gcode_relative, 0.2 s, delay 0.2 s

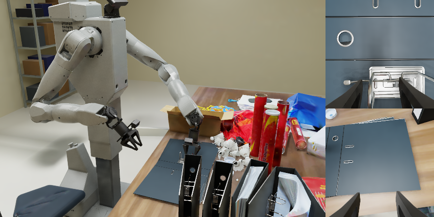R 410 -374 203, 73 0 -68, -8 -99 -9, 43. L 614 -123 52, -2 -44 -90, -100 1 1, 45. Base. Camera 983 -1588 889, -32 88 -34, 94 34 0

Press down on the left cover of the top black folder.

T1 G91 G1 X-4.6 Y-18.1 Z-10.8 A3.6 B-0.2 C-2.6 S43.1
T2 G91 G1 X4.8 Y34.4 Z-6.2 A0.1 B-0.2 C0.7 S90.0
